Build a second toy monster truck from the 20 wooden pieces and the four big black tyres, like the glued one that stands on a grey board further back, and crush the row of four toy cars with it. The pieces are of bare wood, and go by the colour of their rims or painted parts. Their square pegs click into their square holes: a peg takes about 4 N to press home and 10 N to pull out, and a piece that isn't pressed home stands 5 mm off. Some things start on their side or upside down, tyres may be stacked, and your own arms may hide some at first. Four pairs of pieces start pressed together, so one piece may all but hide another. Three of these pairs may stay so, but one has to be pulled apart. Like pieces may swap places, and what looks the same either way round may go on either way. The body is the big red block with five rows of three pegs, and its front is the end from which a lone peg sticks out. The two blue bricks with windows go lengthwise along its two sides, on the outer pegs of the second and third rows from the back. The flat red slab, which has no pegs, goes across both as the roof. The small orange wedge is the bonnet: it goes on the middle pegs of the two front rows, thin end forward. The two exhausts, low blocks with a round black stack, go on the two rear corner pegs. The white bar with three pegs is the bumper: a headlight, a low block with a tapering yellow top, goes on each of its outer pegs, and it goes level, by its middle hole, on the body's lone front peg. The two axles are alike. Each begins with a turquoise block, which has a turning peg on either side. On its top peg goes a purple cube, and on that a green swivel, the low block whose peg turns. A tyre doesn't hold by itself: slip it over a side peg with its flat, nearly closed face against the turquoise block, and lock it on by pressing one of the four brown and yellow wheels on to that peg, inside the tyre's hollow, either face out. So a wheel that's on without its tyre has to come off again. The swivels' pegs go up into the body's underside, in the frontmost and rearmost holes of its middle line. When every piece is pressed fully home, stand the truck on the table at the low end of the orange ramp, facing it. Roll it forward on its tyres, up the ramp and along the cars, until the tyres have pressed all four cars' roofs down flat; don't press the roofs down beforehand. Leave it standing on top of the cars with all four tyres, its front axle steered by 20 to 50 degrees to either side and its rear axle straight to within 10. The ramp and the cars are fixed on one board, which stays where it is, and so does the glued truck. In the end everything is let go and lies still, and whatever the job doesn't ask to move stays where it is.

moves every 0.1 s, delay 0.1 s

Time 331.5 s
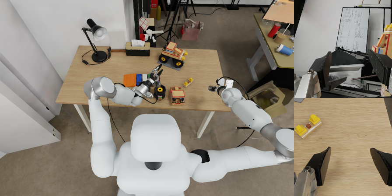C557 R616754433506571570600500492061e637672295 L525727457563480575516598513053e436669368

L520496489519513513512
L524499485520515515510
L526504482523517519500e505504502
L523508482524517521500e501504501
L519508485523516520500
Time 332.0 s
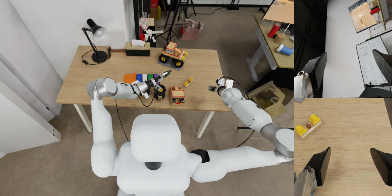C557 R616754433506571570600500492061e637672295 L539728447588480543495587549066e438672369

L518512485519514519510
L514512488517512517510e505497500
L512516488518513519509e500499500
L512514490518513518500
L511514491517513518500
